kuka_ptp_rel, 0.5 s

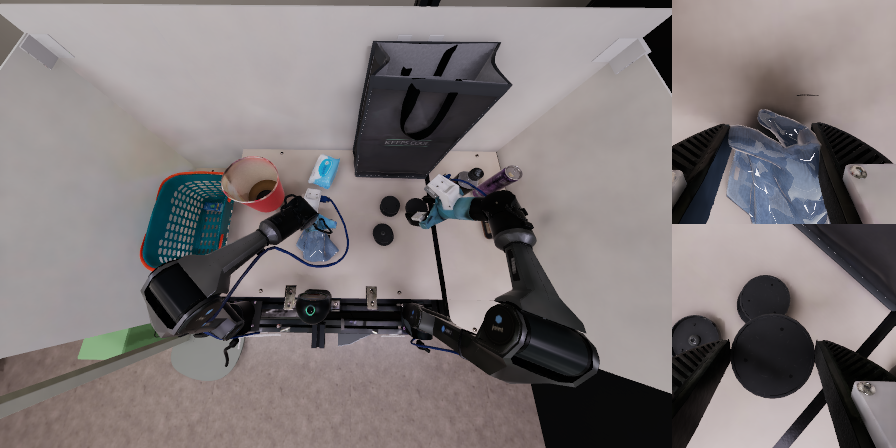R joints -21 90 -60 33 56 -78, 344 -298 101, 35 34 -87, 67 -74 -2, 74. L joints -42 105 -72 8 54 -37, 299 56 35, 17 -2 -99, -16 -99 -1, 67. Camera 110 -25 690, 28 0 -96, 1 -100 0

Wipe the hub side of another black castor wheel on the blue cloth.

R: PTP_REL {A1 13.18, A2 -0.27, A3 2.59, A4 -1.01, A5 -3.89, A6 4.05}
R: GRIP(55.5)
L: PTP_REL {A1 -0.19, A2 0.08, A3 -0.13, A4 -0.90, A5 -0.56, A6 7.59}
L: GRIP(54.0)
